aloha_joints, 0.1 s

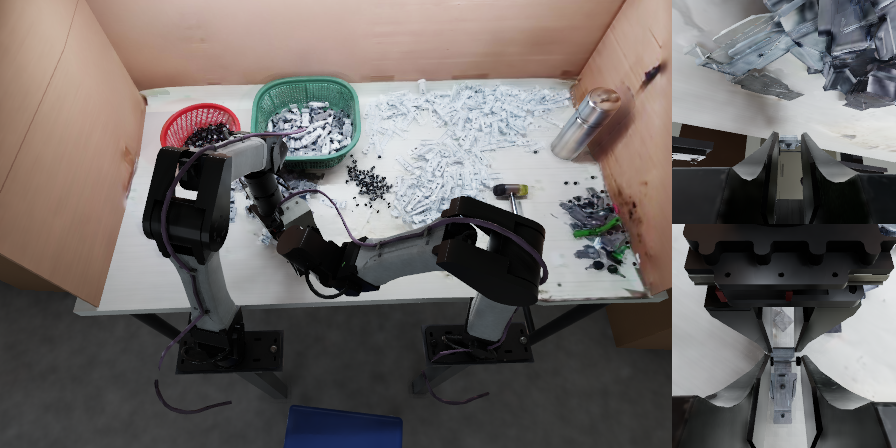R joints 70 99 45 13 28 23, 204 110 51, 68 46 -58, 55 -83 -1, 24. L joints -14 107 65 -60 12 -47, 225 127 36, -25 -15 -96, 56 -83 -1, 18. Camera -170 23 858, 47 0 -88, -3 -100 -2
[-0.243, 1.870, 1.134, -1.044, 0.212, -0.818, 0.21, 1.221, 1.721, 0.777, 0.230, 0.495, 0.408, 0.27]

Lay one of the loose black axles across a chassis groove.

[-0.246, 1.868, 1.135, -1.041, 0.208, -0.821, 0.04, 1.218, 1.734, 0.775, 0.241, 0.495, 0.405, 0.15]
